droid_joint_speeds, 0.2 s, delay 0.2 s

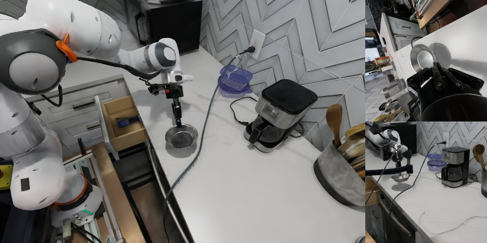R joints -4 7 21 -119 -36 95 54, 466 -14 76, -25 -64 -72, 29 66 -69, 3. Camera 229 -419 651, 35 55 -76, 84 -54 0

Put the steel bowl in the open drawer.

[0.38, 0.27, 0.21, 0.30, -0.01, -0.14, 0.47, 1.00]
